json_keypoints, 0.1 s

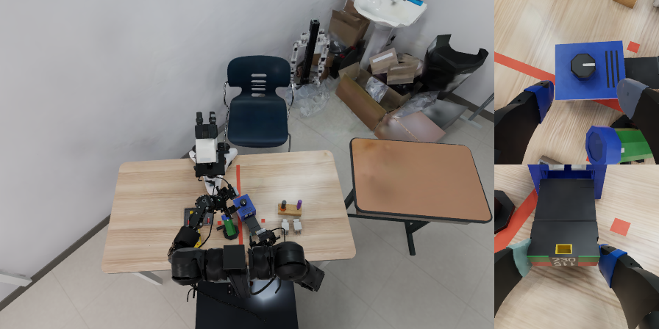R 229 -73 29, 82 36 -45, 40 -92 0, 54. L 344 13 146, 32 -64 -70, -92 -39 -7, 56. Camera -182 -38 1380, 51 0 -86, -4 -100 -2
{"right": {"points": [130.3, -116.1, 82.5, 213.9, -39.4, 28.8, 243.3, -107.2, 28.6]}, "left": {"points": [305.8, 90.4, 229.2, 309.5, -1.3, 143.0, 379.3, 28.0, 148.3]}}

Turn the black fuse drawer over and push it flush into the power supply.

{"right": {"points": [130.6, -116.0, 82.5, 222.3, -58.1, 28.7, 235.4, -88.2, 28.6]}, "left": {"points": [313.4, 85.1, 221.5, 314.3, -6.8, 135.6, 383.4, 23.6, 137.0]}}
